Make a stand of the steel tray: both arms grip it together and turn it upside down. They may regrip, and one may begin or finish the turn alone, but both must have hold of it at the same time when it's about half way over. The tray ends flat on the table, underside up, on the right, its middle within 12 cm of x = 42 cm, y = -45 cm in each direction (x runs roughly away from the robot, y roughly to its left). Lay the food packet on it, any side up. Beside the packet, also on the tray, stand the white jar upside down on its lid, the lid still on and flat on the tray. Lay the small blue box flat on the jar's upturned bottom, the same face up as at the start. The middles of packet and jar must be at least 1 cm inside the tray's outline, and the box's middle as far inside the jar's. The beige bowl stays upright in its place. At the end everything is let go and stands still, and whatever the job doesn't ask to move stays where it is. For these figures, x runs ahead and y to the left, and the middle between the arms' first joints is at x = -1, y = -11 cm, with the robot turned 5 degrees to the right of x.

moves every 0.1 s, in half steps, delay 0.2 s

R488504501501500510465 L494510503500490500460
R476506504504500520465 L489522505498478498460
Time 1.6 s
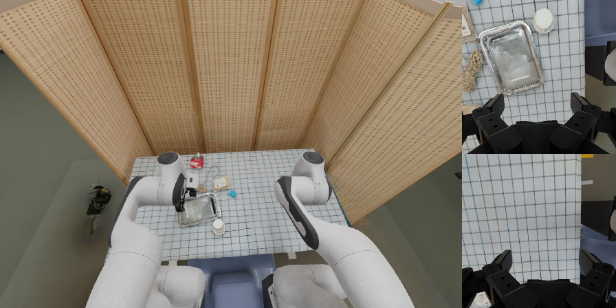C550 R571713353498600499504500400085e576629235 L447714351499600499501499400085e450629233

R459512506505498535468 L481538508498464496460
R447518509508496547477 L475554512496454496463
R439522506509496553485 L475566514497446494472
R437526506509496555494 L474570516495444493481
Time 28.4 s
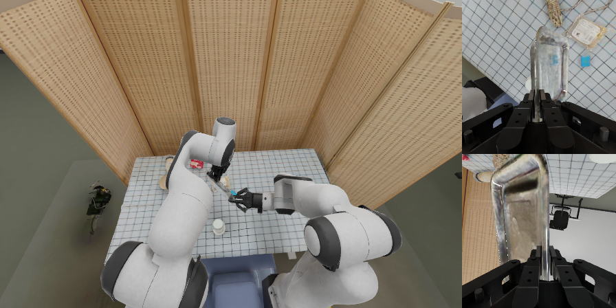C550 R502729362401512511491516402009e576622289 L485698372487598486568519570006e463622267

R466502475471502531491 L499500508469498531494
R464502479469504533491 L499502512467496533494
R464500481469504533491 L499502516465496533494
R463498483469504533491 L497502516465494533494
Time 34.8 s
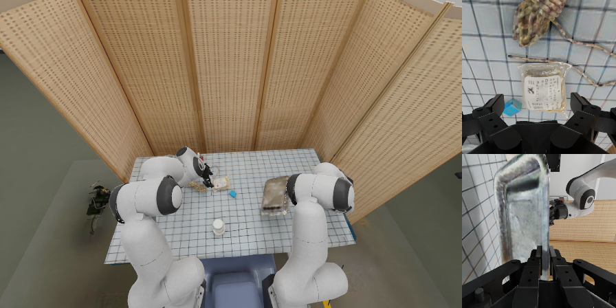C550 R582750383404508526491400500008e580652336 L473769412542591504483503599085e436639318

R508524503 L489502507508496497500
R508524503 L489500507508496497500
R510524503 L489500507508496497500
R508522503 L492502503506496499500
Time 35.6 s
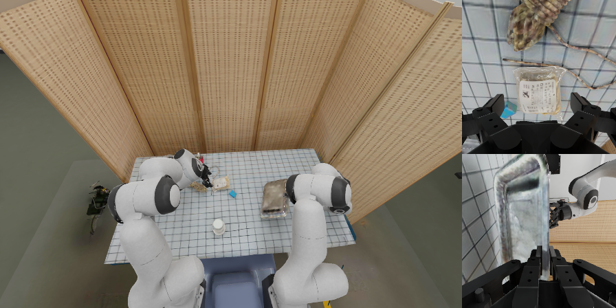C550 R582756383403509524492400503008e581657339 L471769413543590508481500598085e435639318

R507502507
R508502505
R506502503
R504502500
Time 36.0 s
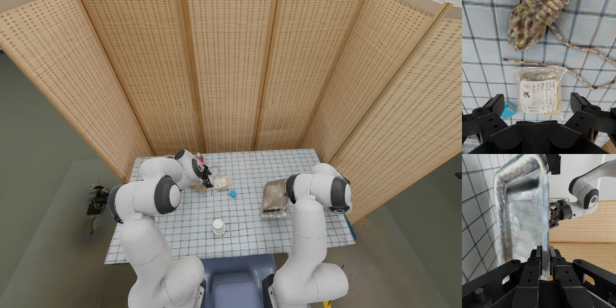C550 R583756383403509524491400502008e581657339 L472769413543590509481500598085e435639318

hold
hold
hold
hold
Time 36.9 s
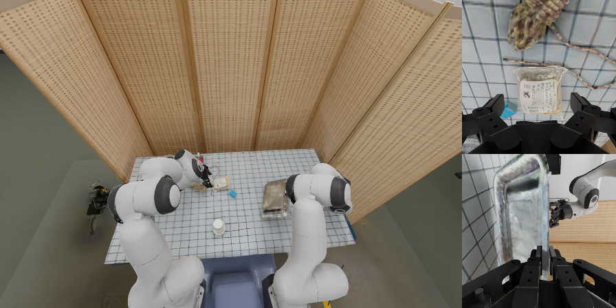C550 R584756384403509524491400502016e581658340 L472769413543590509481500598085e435639318

hold
R496502500
R496502500
R496502500
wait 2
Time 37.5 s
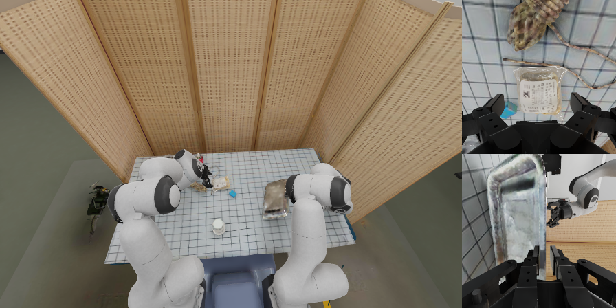C550 R584756384403509524491400502015e581658340 L472769413543590509481500598085e435639318

hold
R516514495497502490508 L510526503
R533526491496502482508 L517552508498498500500
R547548486493500471509 L525574508
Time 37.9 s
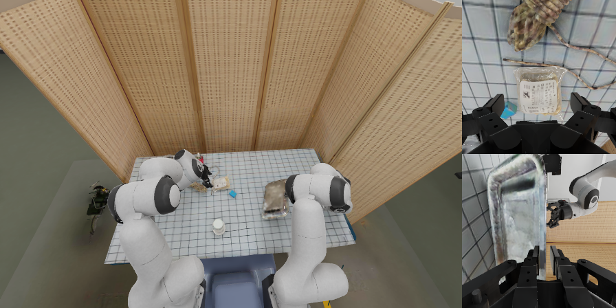C550 R584756384403510524490401502018e581658339 L471769413543590509481500598085e435640319

R556564481489500465500 L533588511
R540556480491496471500 L527570513
R532566477489496471509 L531566517
R528578477489494467509 L530560519
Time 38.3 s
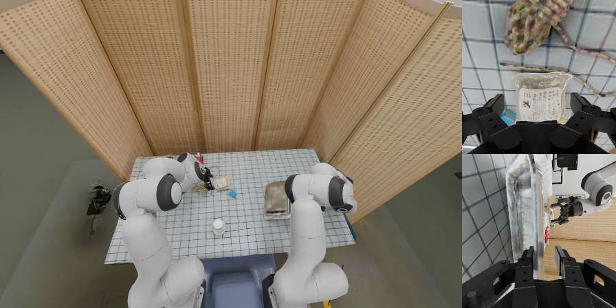C550 R591762384407525526476403506027e579658340 L475779413543590508480501598085e435644324

R522578476487494463506 L532546519
R516570477488494459500e460494496 L537534517
R510558481488494459500e453484490 L533522517
R506544482488494461500 L527514515
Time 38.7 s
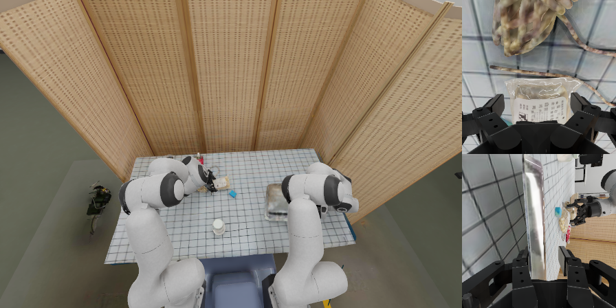C550 R595772383412542524460409510035e575658340 L479785414543590508481501598085e436648328

R518524480490496473500 L519510512
R532506477493498485500 L515508509
R549498474496500496500 L509508509
R561496471 L507508507
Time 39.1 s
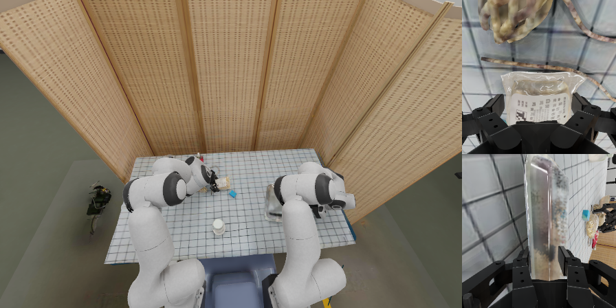C550 R597779382420556520445417512035e570658340 L482786415544590508481500598085e437650330

R565492472 L505510507
R563486476 L505510507
R548456482498494504500 L505510507
R533432487498492504500e531462473 L506508505
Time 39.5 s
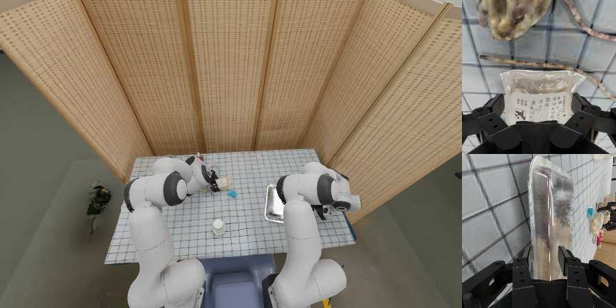C550 R605778379422558522444419514035e573657339 L482786415543590508481500598085e437650330

R519430490498492504500e523456468 L504506504
R492420503497490510500
R470414515496488518500
R458416520496484520500
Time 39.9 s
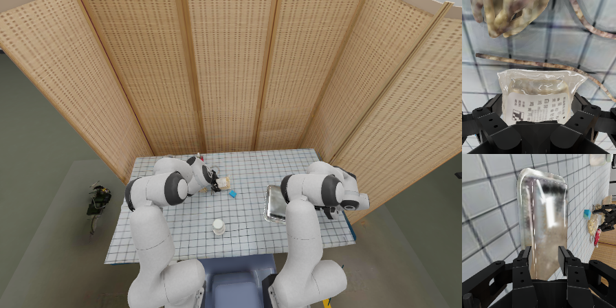C550 R609770378421558520444418512035e575654337 L483787416543590508480501598085e437651331

R450422523494482522500
R441428527494480524500
R439434527494478524500
R439438527494478524500
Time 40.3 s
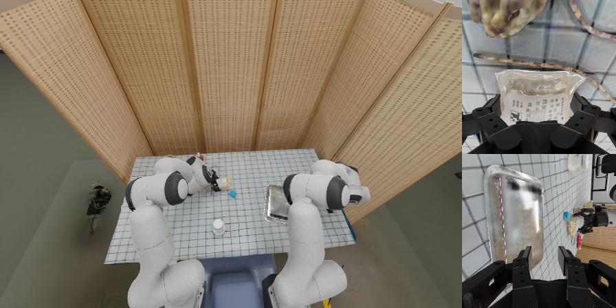C550 R602758383414549516452413508035e576650334 L483788416543590508480501598085e437651331

R446444523492478521500
R456450520492480517500
R466456515493484515500e525492492
R479466508495488512500e525492492
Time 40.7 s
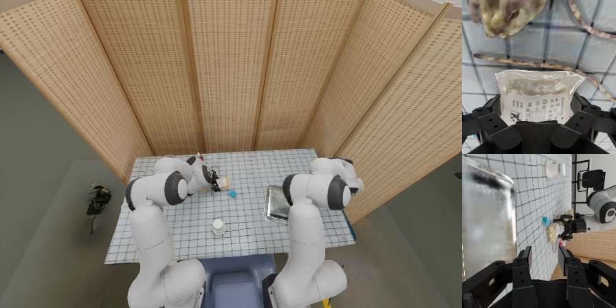C550 R592749389408539506461408504035e575650334 L483788416543590508480501598085e437651331

R486468505495490512500
R492470501495492510500
R494472499495492510500
R494474499495492508500
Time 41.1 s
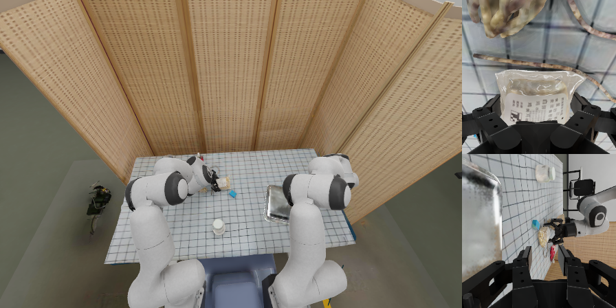C550 R588746391406535503465406503035e576650334 L483788416543590508480501598085e437651331

R494476499495492508500
R494476499495492508500
R494478499495492508500
R498480498493494505500
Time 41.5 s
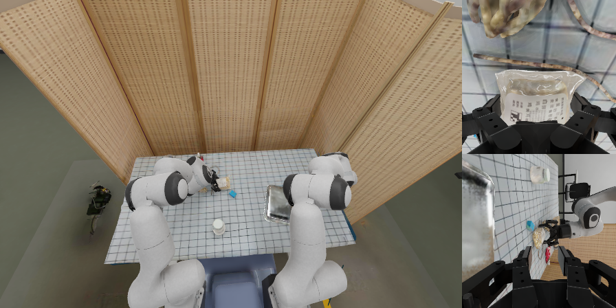C550 R586744392405533501467405502035e576650334 L483788416543590508480501598085e437651331

R502484496493494505500
R507488495494496503500
R509490493496496504500
R509490493496496504500
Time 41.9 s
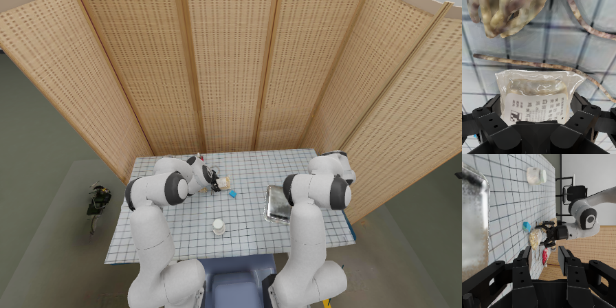C550 R585742393405531499469405502035e576650334 L483788416543590508480501598085e437651331

R509492493496496504500
R507492495
R504494496
R500494498
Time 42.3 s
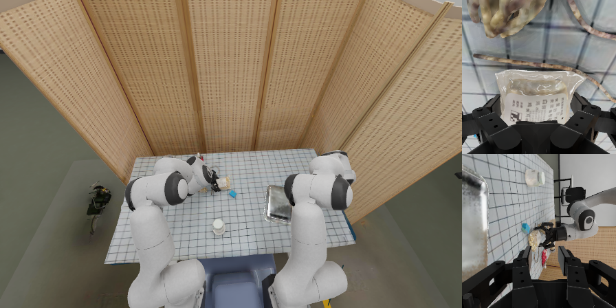C550 R586742392405530497470405503035e578650334 L483788416543590508480501598085e437651331

hold
hold
hold
hold
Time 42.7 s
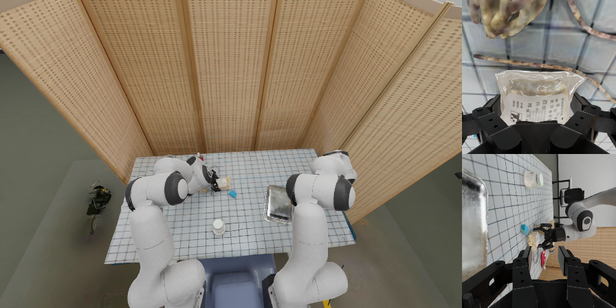C550 R586741392404529497470405503035e579650334 L483788416543590508480501598085e437651331

hold
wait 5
L500498498500498500460
L500498498500498500460
L502498500500500500460
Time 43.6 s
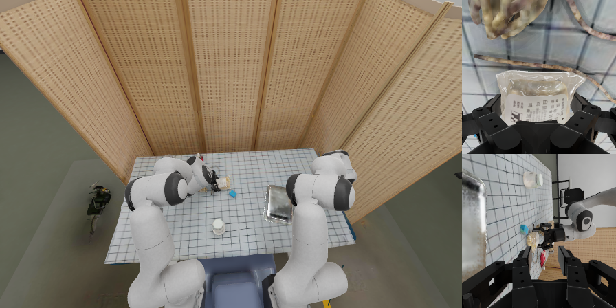C550 R586741392404529497471404503035e579649334 L483787416543590508480501598077e437651331

L502500500500500500460
L502506498500500498460
L502504500500500498460
L502504500500500498460
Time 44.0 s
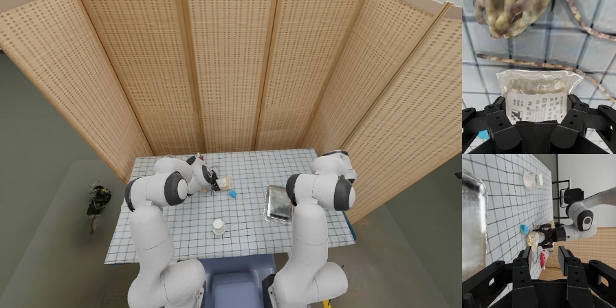C550 R586741392404529497471404503035e579649334 L482787416543590508480500598067e437651331

L502504502
L502504502
L502504502
L502504502
L498472500
L492440499
L524410484500506500490
L555384465500510500490
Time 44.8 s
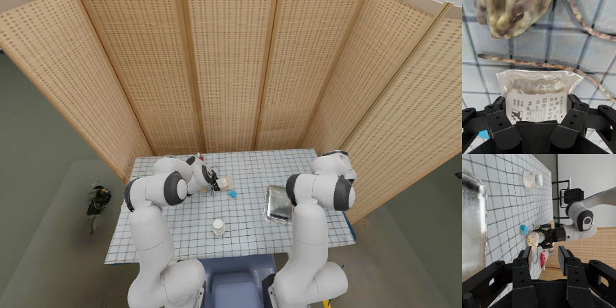C550 R586741392404529497471404503035e579649334 L482786416543590509480500598067e438649329

L581400451500512502490
L592426442500512502490
L592454440498510504490
L567474454498506502490
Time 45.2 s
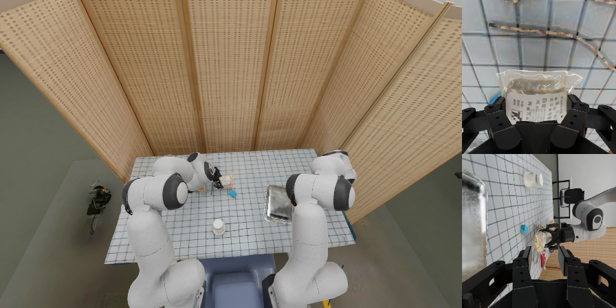C550 R586741392405530497470405503035e578649334 L492774413545589507486499599067e441644325

L562482460498506502490
L564484464500506502490
L574482463500506502490
L561482471
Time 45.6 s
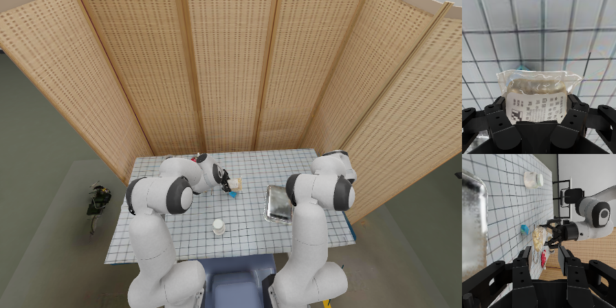C550 R586741392405530497470405503035e578649334 L503773406545589503492501600067e446641322

L567480470502502504490
L569478470504504504490
L577478467504504504490
L563480474
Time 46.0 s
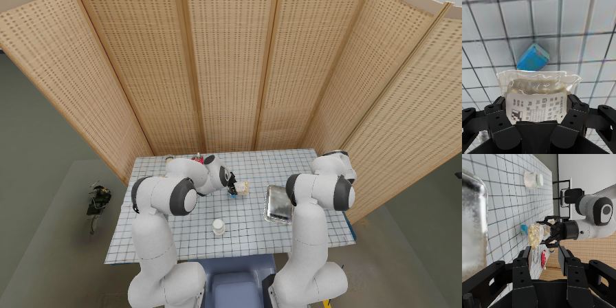C550 R586741392405530497470405503035e578649334 L514772400545589500497502600067e450641322

L565480472504504502490
L567482470504504502490
L575482467504506502490
L561482475
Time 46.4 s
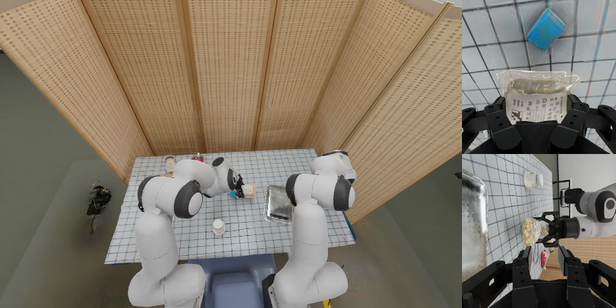C550 R586741392405530497470405503035e578649334 L525771395545589498501502600067e454640322

L567482474504504502490
L571482474504504502490
L579482473504506502490
L566482482504504502490
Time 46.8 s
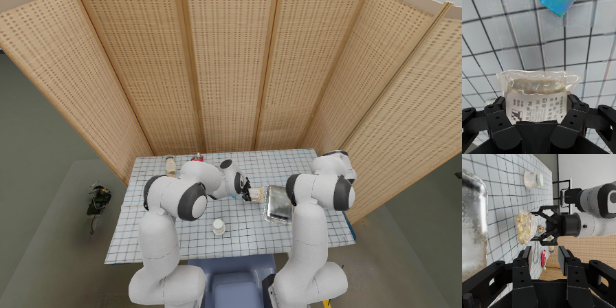C550 R586741392405530497470405503035e578649334 L536771390545589496505502600067e458640321

L572482483504504502490
L574484483506506503490
L582486481506506503490
L567490488506504503490
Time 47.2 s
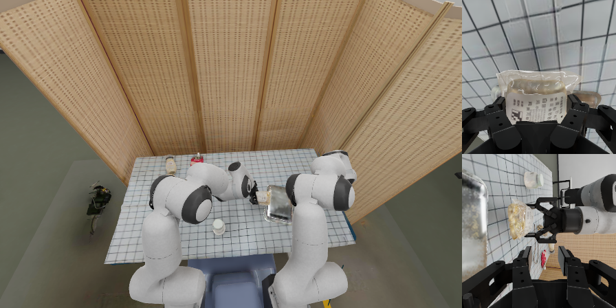C550 R586741392405530497470405503035e578649334 L546770384545589494510502600067e463640320

L571492489504506502490
L575494489504506502490
L586496486504508502490
L573496491504506502490
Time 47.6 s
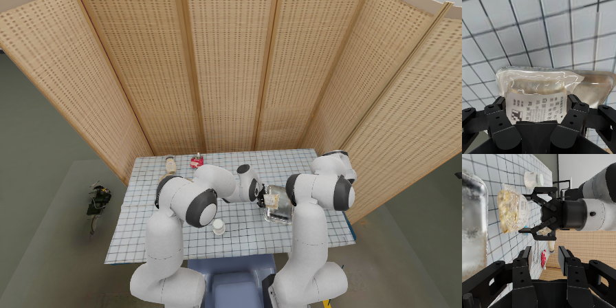C550 R586741392405530497470405503035e578649334 L557768379545589492514502599067e468641319

L577504489504506502490
L580512487504506502490
L577516489504506502490
L558532497
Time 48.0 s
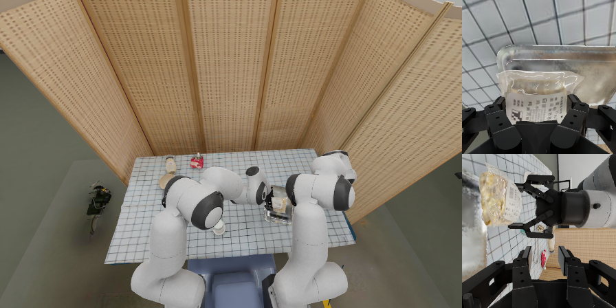C550 R586741392405530497470405503035e578649334 L567768374544589491518501598067e473643319

L539544508
L520548518
L512546521
L512532523
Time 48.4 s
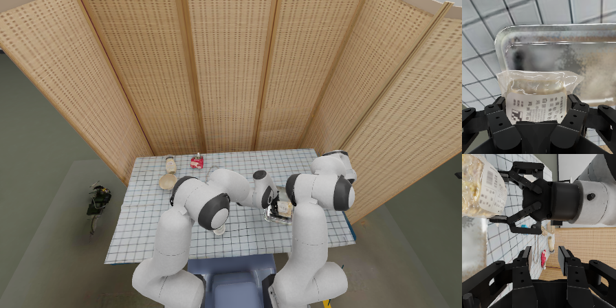C550 R586741392405530497470405503035e578649334 L574774371544589489520502598067e477646321

L514524521
L514518519506502501490
L514516517506502501490
L514516517506502501490
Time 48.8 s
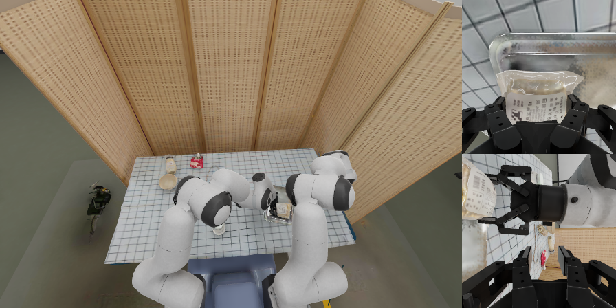C550 R586741392405530497470405503035e578649334 L573779371544589489519503598067e478650324

L512518517508502501490
L512520517508502501490
L512514517508504501490
L512508517508504501490
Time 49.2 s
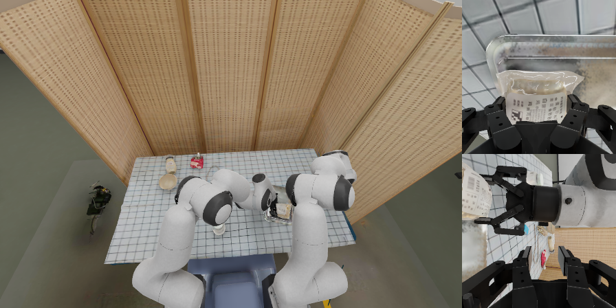C550 R586741392405530497470405503035e578649334 L574781371544589489518503598067e479651325

L512504517508504501490
L510504517506504501490
L510504517506504501490
L510504517506504501490e519506494
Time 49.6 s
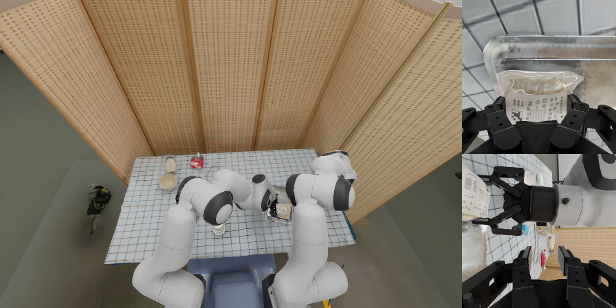C550 R586741392405530497470405503035e578649334 L574782371544589489519503598067e479652325

L509504513506502503490e519504494
L505504509
L502504502
hold
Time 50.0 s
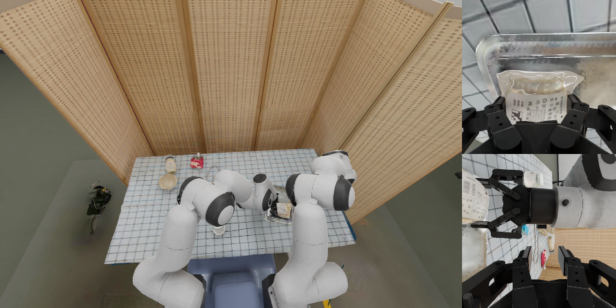C550 R586741392405530497470405503035e578649334 L575782373543590491520500598067e481652325

L498504500
L498504500
L498504500
L498504500
L498504500
L498504500
L498504500
L498504500
L498504500498500500518
L498502500500500500518
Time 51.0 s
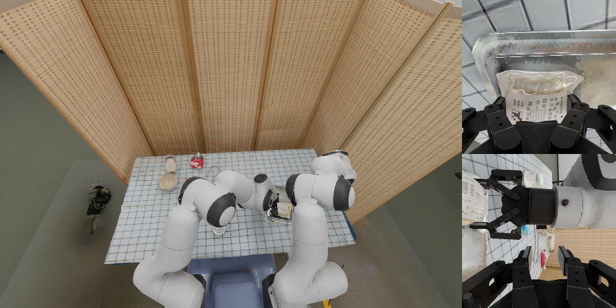C550 R586741392405530497470405503035e578649334 L575782373543590491520500598067e481653325

L498502500500500500518
L500498500500500498512
L506488501
L506486499
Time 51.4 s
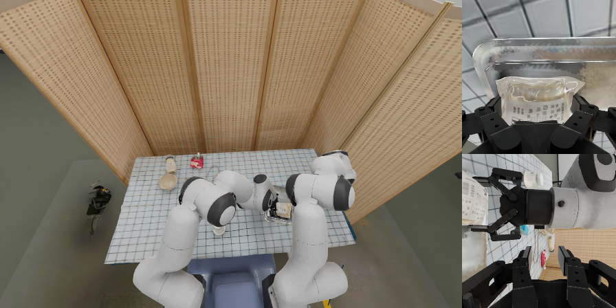C550 R586741392405530497470405503035e578649334 L574784374542590491520501598085e482653325

L506486499
L504488496
L502490496
L498492498
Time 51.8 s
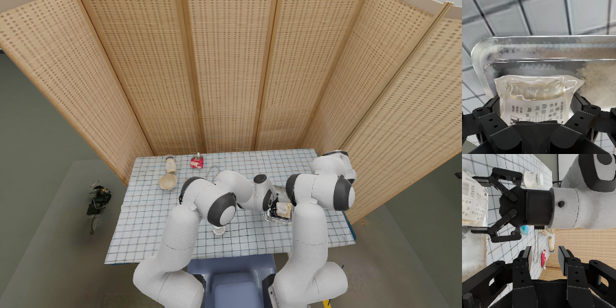C550 R586741392405530497470405503035e578649334 L575784374543590491520500598085e482653325

L496494500
L494494499
L488466501
L482438500
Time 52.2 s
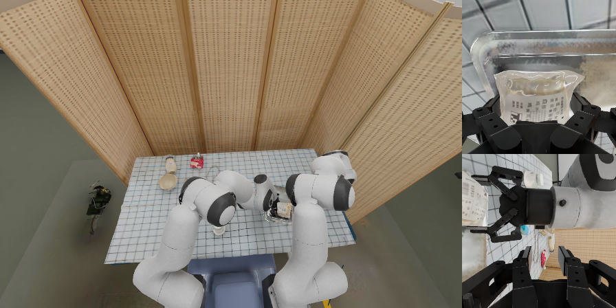C550 R586741392405530497470405503035e578649334 L576783374544590491520500598085e481653325

L482440496
R480496496500496504540 L465430487497504506491
R460490494499492510540 L452426479497506508491
R444486493499488514540 L444422475497506508494
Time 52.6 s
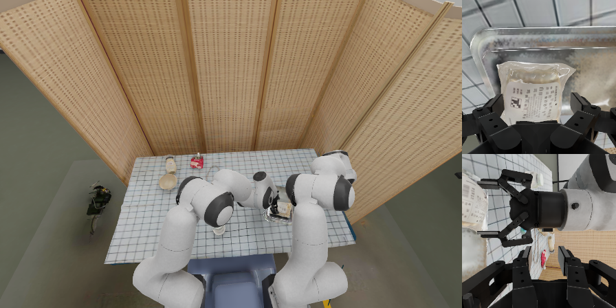C550 R586741392405530497470405503038e578650334 L575775376545589493520498598082e479649323

R425484491500484518539 L423438467499512510500
R413482488500482522531 L406458457501518514500
R405480487500480524523 L392478450503522516500
R429486487500486518515 L414490456501516514500
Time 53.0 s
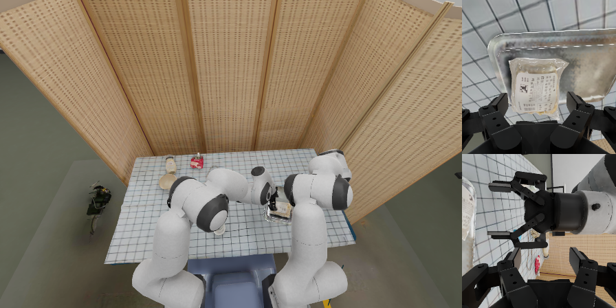C550 R577739391403523490477403502070e576650334 L568766375542590492524497597076e474641317

R431484488500486520506 L414494456503518514500
R429480485502486522500 L412492454503520514500
R419476484502484524500e500500500 L402492453505524516500
R437484488502486518500e502500500 L419490460503518514500
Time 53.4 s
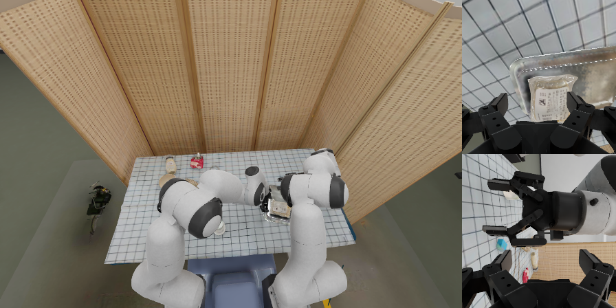C550 R565736390402513482486401501085e574651335 L556765371537592491533496594076e470636311

R443484489501488516500 L413488462505518514500
R451478491501490516500 L409488459505522516500
R453474492502490518500 L398488454506524519500
R465478493503492514500 L417490462505518516500
